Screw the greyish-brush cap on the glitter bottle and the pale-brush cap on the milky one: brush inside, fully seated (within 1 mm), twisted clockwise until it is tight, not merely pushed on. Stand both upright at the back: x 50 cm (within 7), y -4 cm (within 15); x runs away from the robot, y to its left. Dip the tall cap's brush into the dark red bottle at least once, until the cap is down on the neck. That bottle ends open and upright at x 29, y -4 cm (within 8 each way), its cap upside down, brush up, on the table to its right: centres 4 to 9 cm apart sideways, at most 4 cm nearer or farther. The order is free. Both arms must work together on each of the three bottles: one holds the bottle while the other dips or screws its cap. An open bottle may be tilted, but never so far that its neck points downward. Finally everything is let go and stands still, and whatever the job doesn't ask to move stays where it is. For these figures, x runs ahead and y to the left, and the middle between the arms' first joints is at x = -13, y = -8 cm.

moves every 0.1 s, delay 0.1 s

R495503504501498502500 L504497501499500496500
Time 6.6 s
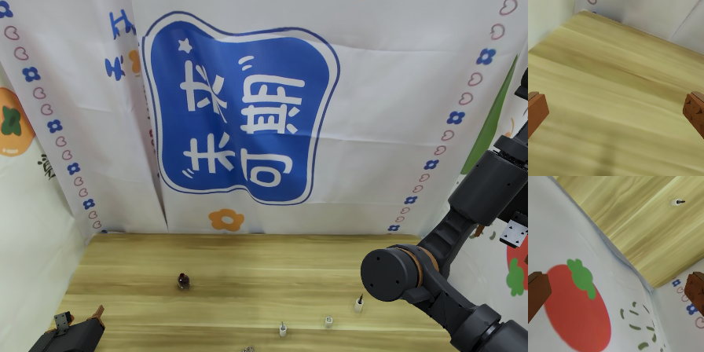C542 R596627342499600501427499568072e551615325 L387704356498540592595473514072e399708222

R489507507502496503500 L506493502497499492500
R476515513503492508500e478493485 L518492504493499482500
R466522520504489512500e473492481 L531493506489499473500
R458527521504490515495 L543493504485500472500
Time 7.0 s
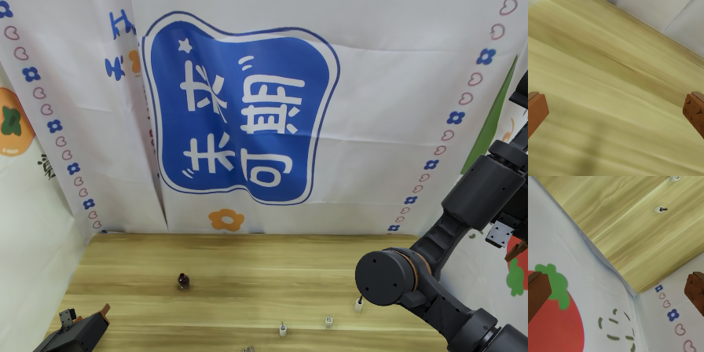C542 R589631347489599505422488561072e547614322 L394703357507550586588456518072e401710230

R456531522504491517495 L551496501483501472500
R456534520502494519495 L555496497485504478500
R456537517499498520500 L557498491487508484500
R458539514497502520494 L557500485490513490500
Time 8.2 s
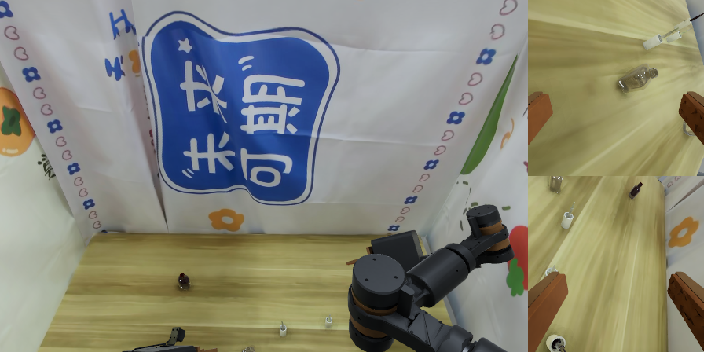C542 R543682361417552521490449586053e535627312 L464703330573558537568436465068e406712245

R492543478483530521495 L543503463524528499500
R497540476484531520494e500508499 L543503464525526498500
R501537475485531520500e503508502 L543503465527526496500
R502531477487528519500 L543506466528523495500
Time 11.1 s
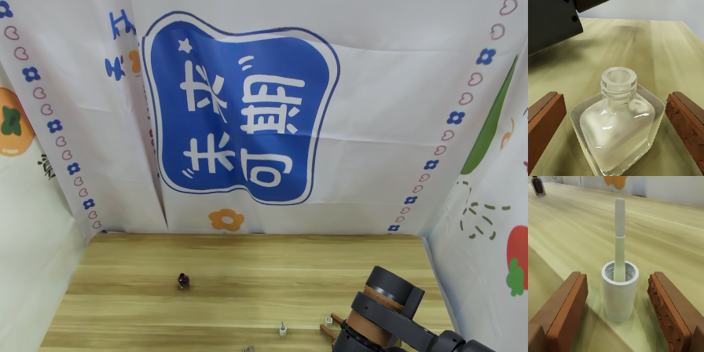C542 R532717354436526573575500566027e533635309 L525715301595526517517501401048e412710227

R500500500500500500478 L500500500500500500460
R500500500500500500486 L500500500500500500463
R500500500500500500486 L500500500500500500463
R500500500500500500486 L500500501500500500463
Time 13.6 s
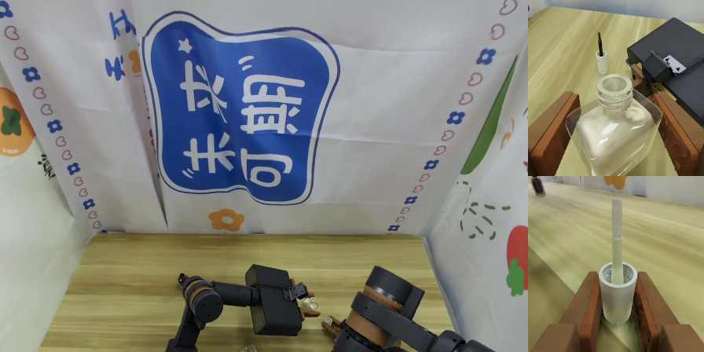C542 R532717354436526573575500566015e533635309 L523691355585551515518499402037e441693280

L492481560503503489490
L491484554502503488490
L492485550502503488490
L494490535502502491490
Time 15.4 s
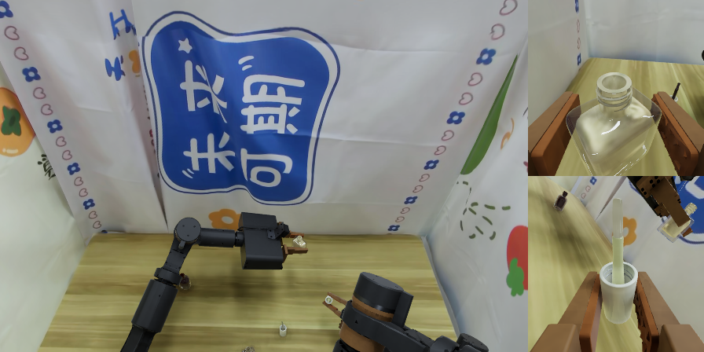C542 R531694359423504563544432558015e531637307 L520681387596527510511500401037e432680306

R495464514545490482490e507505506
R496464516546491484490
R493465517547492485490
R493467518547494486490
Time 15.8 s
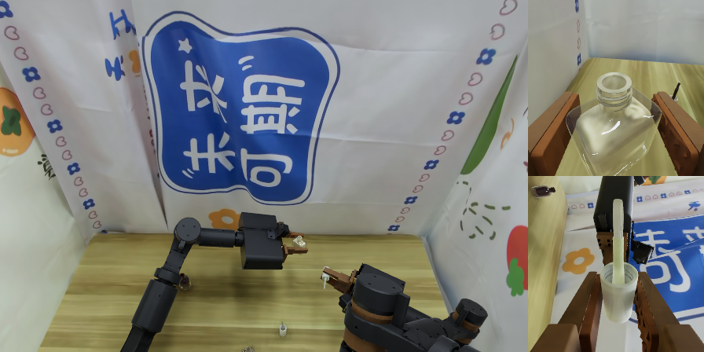C542 R527675367412485544511401490015e534641309 L520681387596527510511500401037e432680306

R492469519548495488490
R491471520548496490490
R491474522548497492490
R490476523549497493490
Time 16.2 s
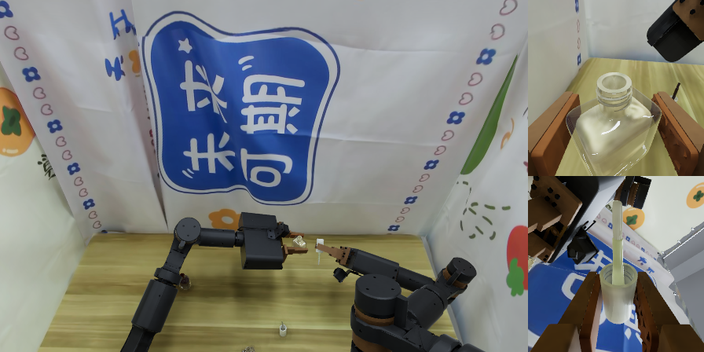C542 R524663374406475526500428430015e540644312 L520681387596527510511500401037e432680306

R488480525547497495490
R487484526544496496490
R489498518530497497490
R489510511517498498490
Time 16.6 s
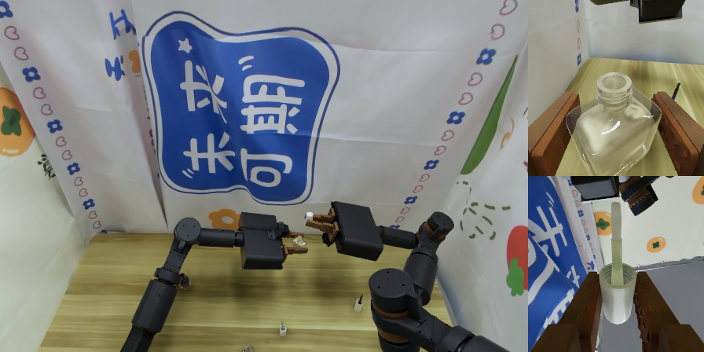C542 R519655385404473503500490401015e551649319 L520681387596527510511500401037e432680306

R490515505508499499490
R493516501
R496509500
R499502500
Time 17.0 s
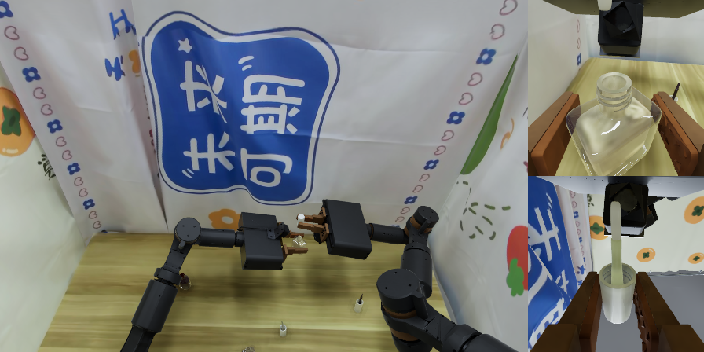C542 R515661387404474499501501400015e557652321 L520681387596527510511500401037e432680306

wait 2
R501502499
R501504498
R500507499
R500510500
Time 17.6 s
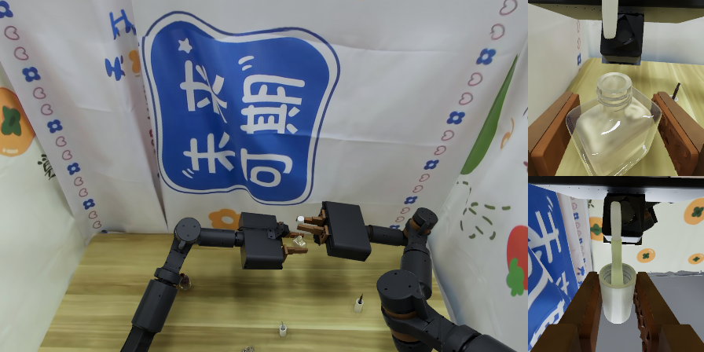C542 R515662387403474499501501400015e557653321 L520681387596527510511500401037e432680306

R500509500
R500507500
R501507500
R501507500
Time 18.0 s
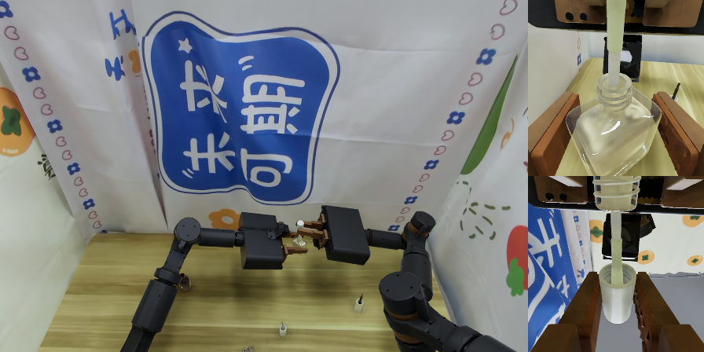C542 R515666387404474499501501400015e559655321 L520681387596527510511500401037e432680306

R500504500
hold
hold
hold
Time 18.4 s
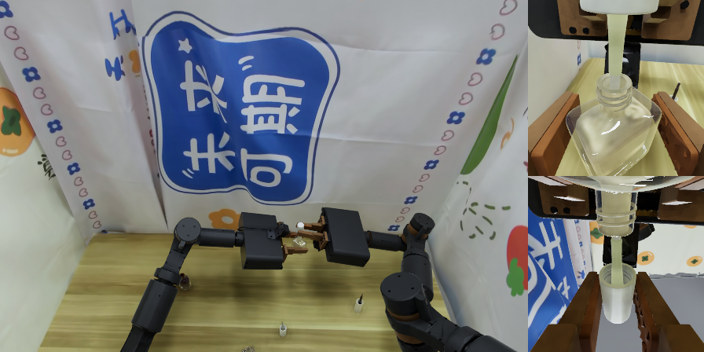C542 R515667387403474499501501400015e560656321 L520681387596527510511500401037e432680306

R500503500
R500506500
R500509500
R500511500
R500510500
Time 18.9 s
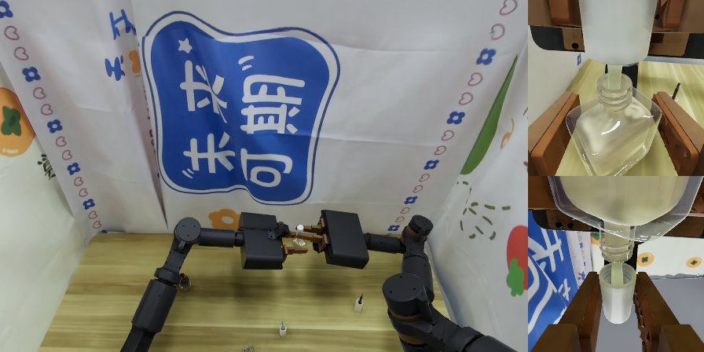C542 R515670387404474499501501400015e562657321 L520681387596527510511500401037e432680306

R500509500
R500507500500500499508
R500504500
R500501500500500500514
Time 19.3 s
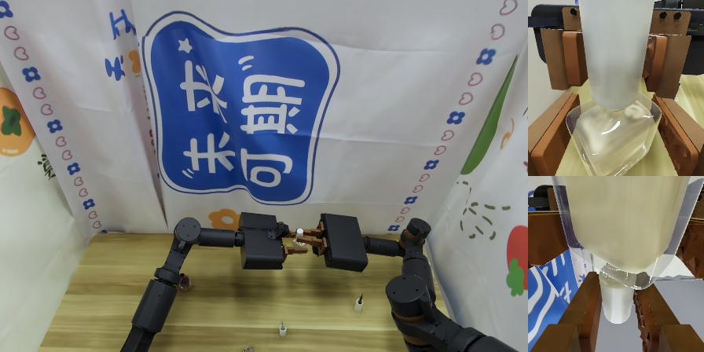C542 R515673387403474499501501400015e564658321 L520681387596527510511500401037e432680306

R500500500500500500514
R500500500500500497507
R500501500500499493500
R499500500500499485500
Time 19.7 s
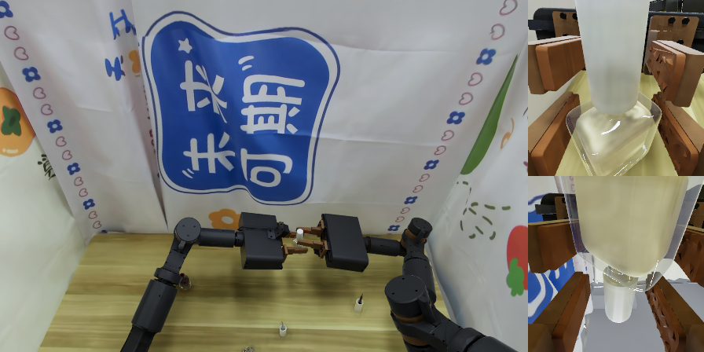C542 R515674387402478499500501400029e562657321 L520681387596527510511500401037e432680306

R499499500500499478500
R499498500501498475500
R499498500502497473500
R499498501503497472500
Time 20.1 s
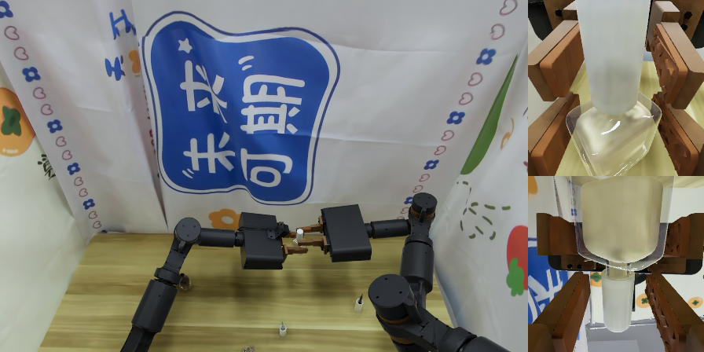C542 R515675387401513497503500400029e555651320 L520681387596527510511500401037e432680306

R499498500503498472500
R499498500502498472500
R499498500502498472500
R500498500503497472500
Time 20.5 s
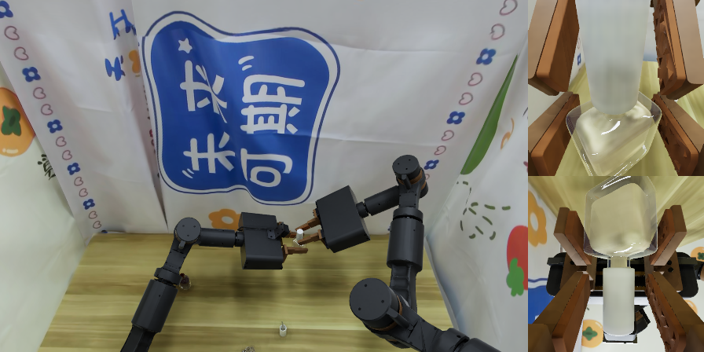C542 R516675387416554494507500400029e548644319 L520681387596527510511500401037e432680306

R499498500503497472500
R500498500503498472500
R500498500504497472500
R500499500504497472500
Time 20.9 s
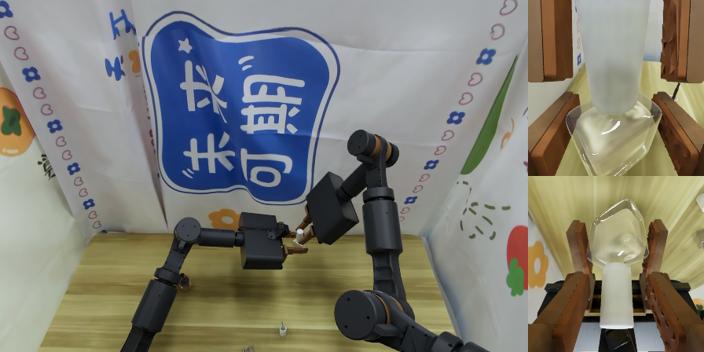C542 R516675387448585494510500401029e543637318 L520681387596527510511500401037e432680306

R500498500504498472500
R500498500503498474500
R500498500503497477500
R502499500503498484500
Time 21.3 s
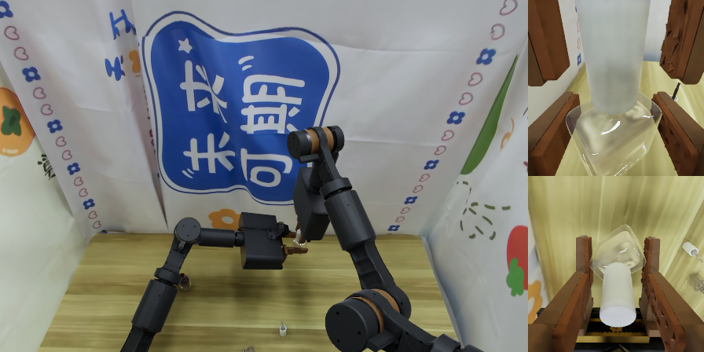C542 R517674387491600498514500401029e539630317 L520681387596527510511500401037e432680306

R501499500502499490500
R500499500500499495500
hold
hold
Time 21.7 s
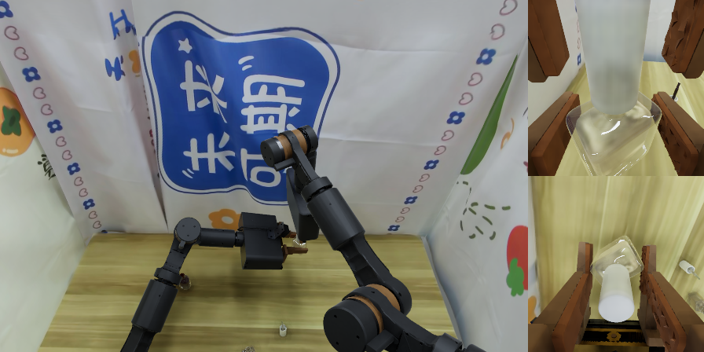C542 R517674387500600499515499401029e539627317 L520681387596527510511500401037e432680306

hold
hold
R499500500500481500496
R499501500500460500495
R500501500500457500493
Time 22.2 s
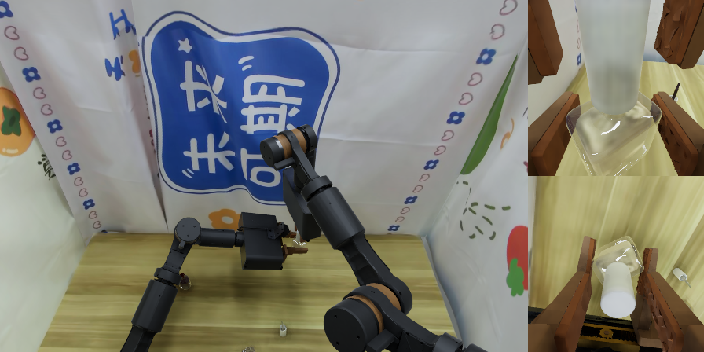C542 R517674387500600500537500407027e539627317 L520681387596527510511500401037e432680306

R499500500500457500494
R500500501500477500500
R501500501500497500500
hold
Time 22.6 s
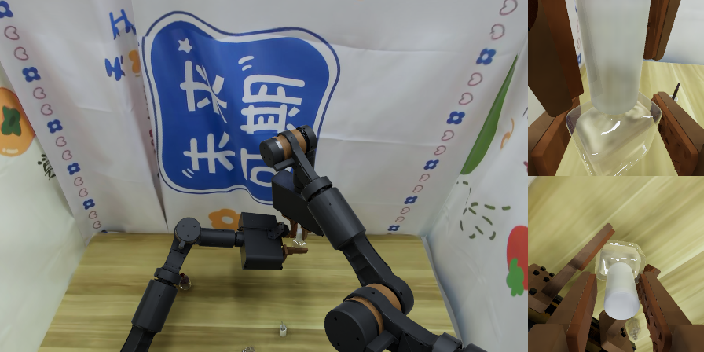C542 R516674387500600500575500433022e540628318 L520681387596527510511500401037e432680306

hold
hold
R500500500500500500479
R500500500500500500479
R500500500500500500486
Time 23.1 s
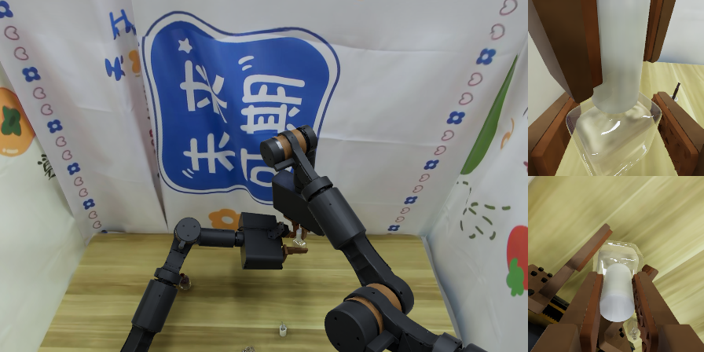C542 R517674387500600500575500433015e540628318 L520681387596527510511500401037e432680306

R500500500500500500486
R500500500500500500486
R500504500500515500490
R500508500500530500490
R500506499500535500490
R499502499500538500490
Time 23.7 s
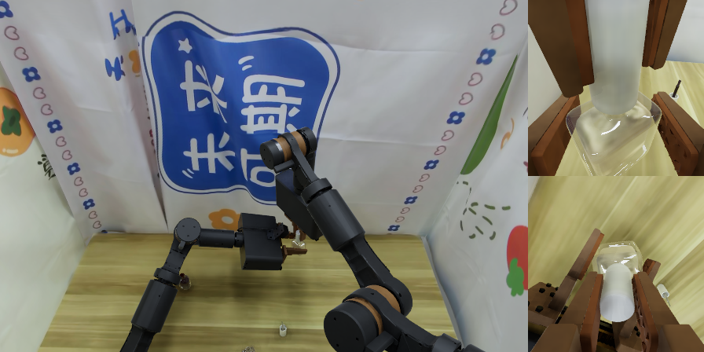C542 R516675387500600500551500414015e539628318 L520682387596527510511499401037e432680306

R499500500500538500490
R500500500500538500490
R500501500500539500490
R500501500500539500490
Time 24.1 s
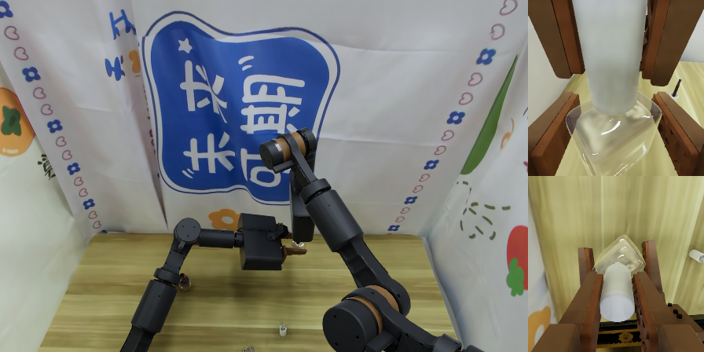C542 R516675387500600500491500400015e538627317 L519683387596527510511499401037e432680306

R500500499500538500490
R499500499500538500490
R500500500500521500490
R500500500500503500490
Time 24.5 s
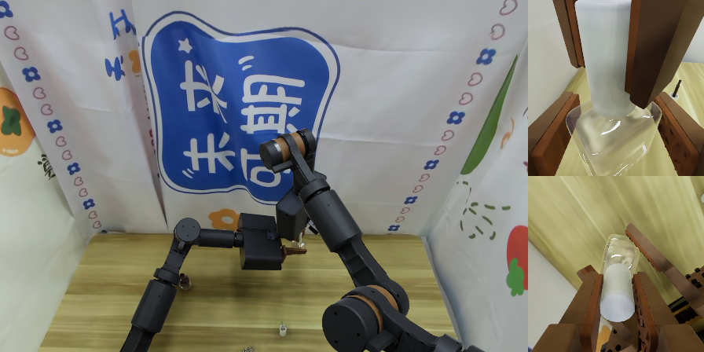C542 R516676387500600500440500420015e537626316 L519682387596527511511499401037e432680306

hold
hold
R500498500500500500514
R500495500500500500512
R500495500500478500506
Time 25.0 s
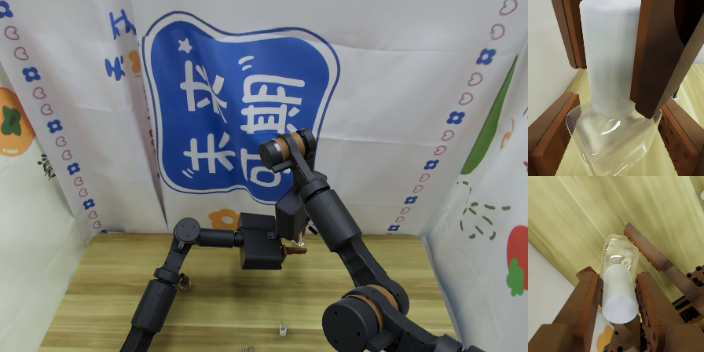C542 R516675387500600500438500421022e537625316 L519682387596527511511500401037e432680306

R500497500500457500500
R501499501500454500500
R501500501500454500500
R500500500500453500500
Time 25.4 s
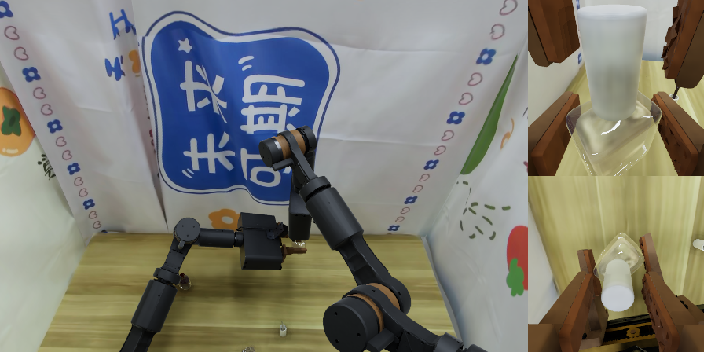C542 R516674387500600500496500400026e538625317 L519682387596527511511500401037e432680306

R500500500500453500500
R501500500500454500500
R501500500500454500500
R500501500500475500500
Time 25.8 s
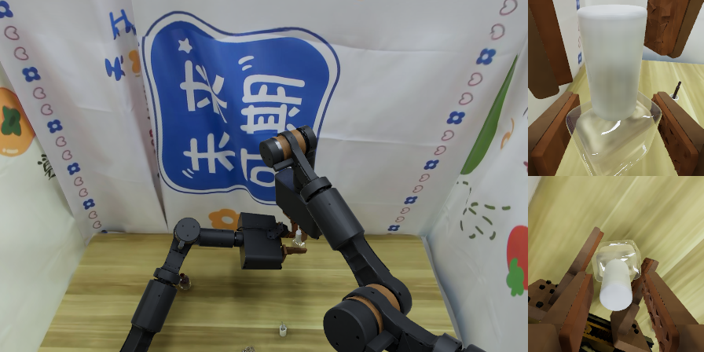C542 R516674387500600500566500425026e539627317 L519682387596527511511500401037e432680306

R500501501500497500500
hold
hold
hold
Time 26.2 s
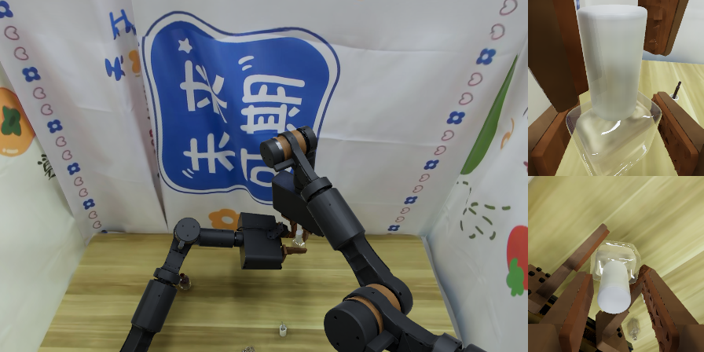C542 R516674387500600500575500433026e539627318 L519682387596527511511500401037e432680306

hold
R500499500500500500475
R500500500500500500475
R500500500500500500484
R500500500500500500487
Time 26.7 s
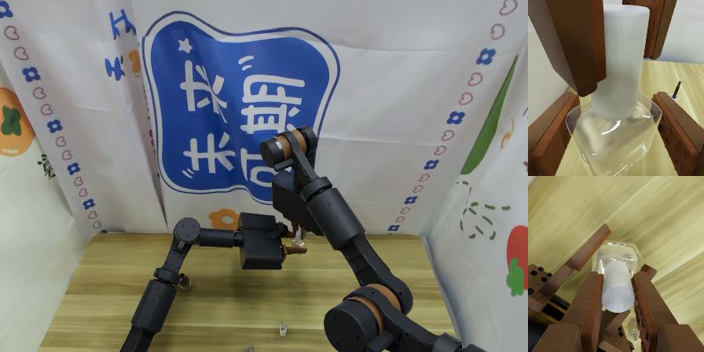C542 R516674387500600500575500433014e539627318 L519682387596527511511500401037e432680306

R500500500500500500487
R500500499500500500487
R500503500500515500490
R500506500500529500490
R500504500500535500490
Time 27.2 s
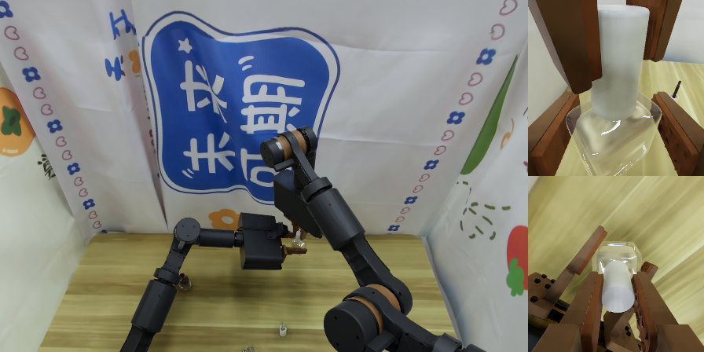C542 R516675387500600500562500422014e539627317 L519682387596527511511499401037e432680306

R499501499500538500490
R500500499500539500490
R500501500500539500490
R500501500500538500490
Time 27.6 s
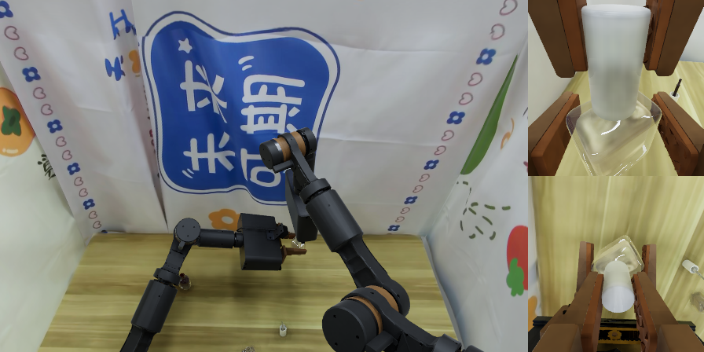C542 R516675387500600500500500400014e538626316 L519683387596527511511500401037e432680306

R500500500500500500490
R500500500500500500490
R501500500500512500490
R500498499
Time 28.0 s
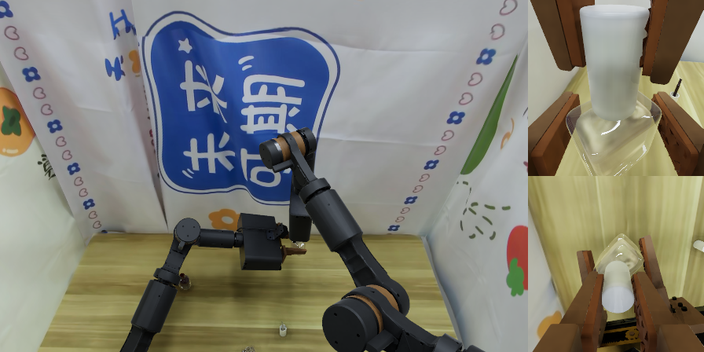C542 R516675387500600500487500401014e538626316 L519683387596527511511500401037e432680306

R500498499
hold
hold
hold
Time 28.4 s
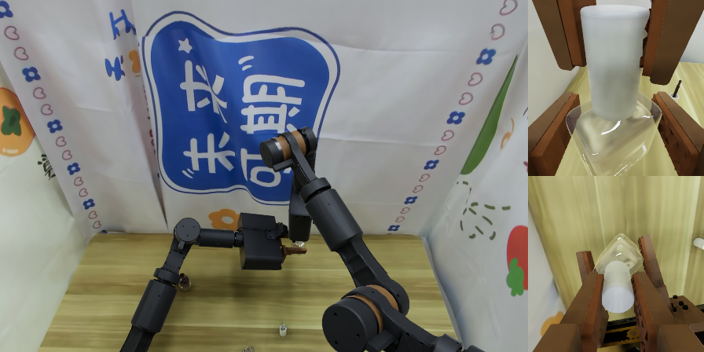C542 R516675387500600500486500401014e538626316 L519682387596527511511500401037e432680306

R500500500500500500519 L499500500
R500499500500500500519
R500499500500500500513 L498500500
R500499500 L497501499
R500491500 L497507499
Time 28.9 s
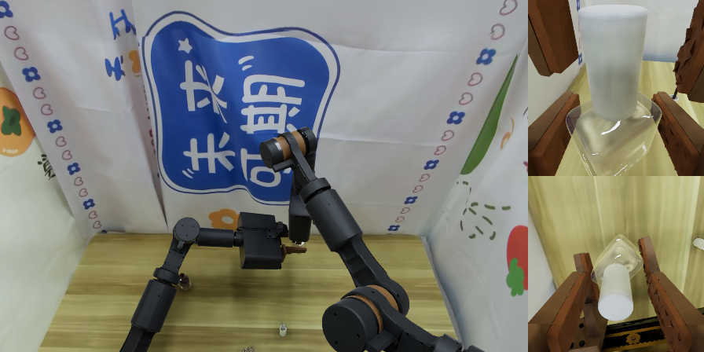C542 R516675387500600500486500401032e538625316 L519681387596526511511500401037e432680306

R500482500 L497513500
R503482503498509510500 L497526504500496500490
R505485505495517521500 L497538508500493500490
R509492505493524525500 L495544511500490501490
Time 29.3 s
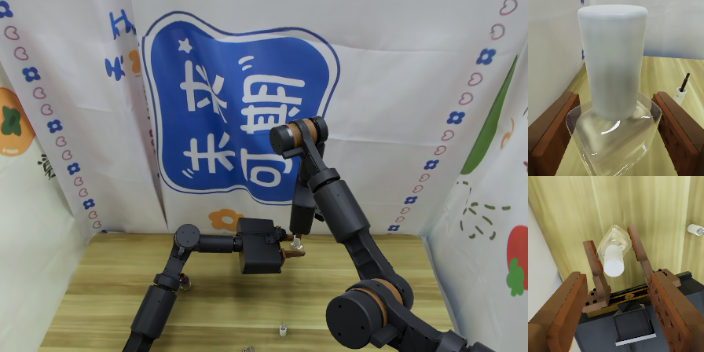C542 R516669388488599498477495403032e539624317 L519688389596526515515501401037e432683304

R511498503490529526500 L494543515500487501490
R513503500487532526500 L495539514499487500490
R515506498484534525500 L495536515499487499490
R515509494481536524500 L497527508499493500490
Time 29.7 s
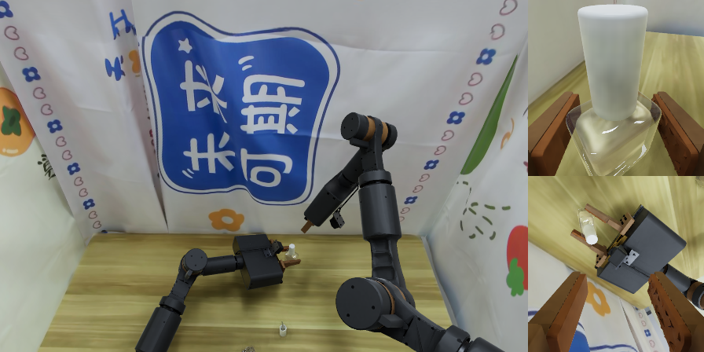C542 R522668388450586497443464426032e541629318 L516706396591526533534501406037e432688297

R516511493480537523500 L500520501
R517513491478538523505 L500512501
R516515488476537523505 L499508500
R517517486475536522500 L499505500
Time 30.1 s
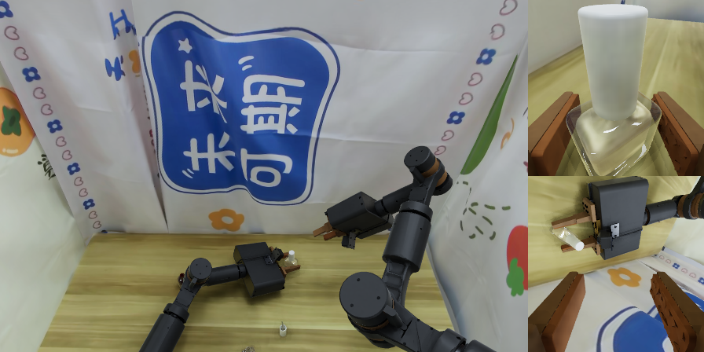C542 R529673385423563511436425482036e539634315 L516714397589527536537500407037e432689296

R518519485475537522500 L499505500
R519521484475536523500 L499503500500499500520
R519522481474535524500 L500501500500499500520
R519523480475535525500 L500500500500500500516
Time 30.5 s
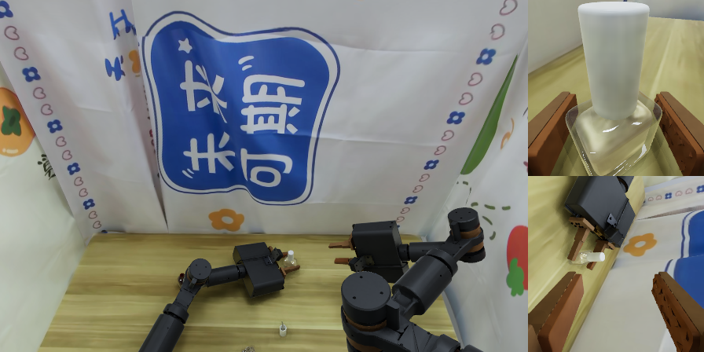C542 R537682378417543536474413543037e534635310 L516715398589527537538501408046e432689296

R520524479476534526500 L499501500500500500505
R520526477476533527500
R520527476477533527500
R520528475479533528505
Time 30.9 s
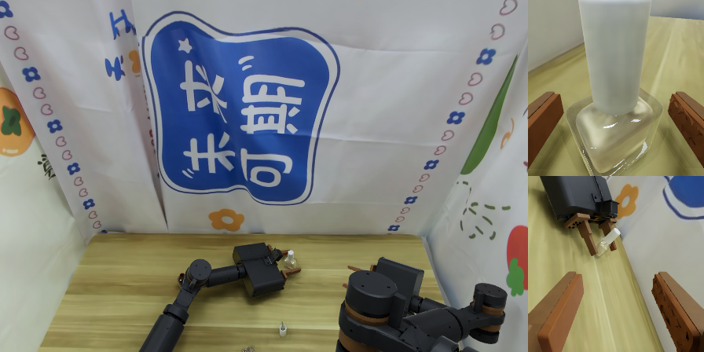C542 R545693368429529564538438569037e531634307 L515715398589527537538501408056e432689296

R520528475480533529505
R519527476483530527500
R517526477486528525500e510498513
R512519484490520518500e510498512
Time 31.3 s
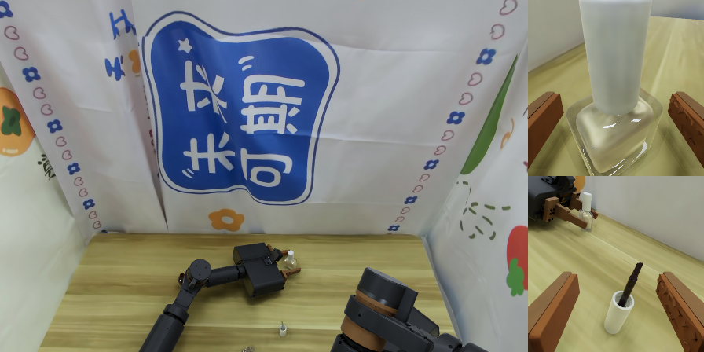C542 R554705358455524586585484550041e531634308 L515715398589527537538501408056e432689296

R507511492494512511500
R503505497498506505500
hold
hold
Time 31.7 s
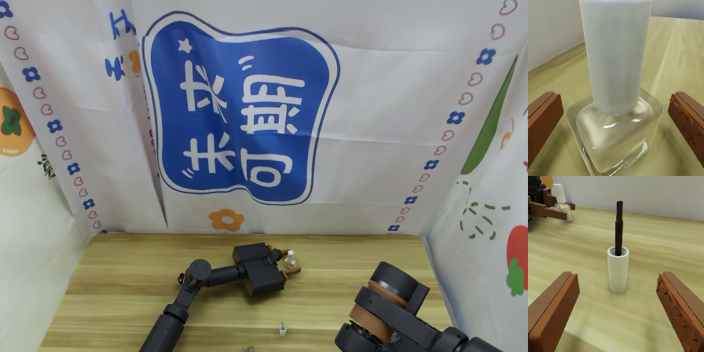C542 R557710354466525591594500535041e534634311 L515715398589527537538501408056e432689296

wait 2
R497505506 L494496497
R495509512 L488493494
R494509514 L478488489500500501500
R494508516 L469483485499500503500
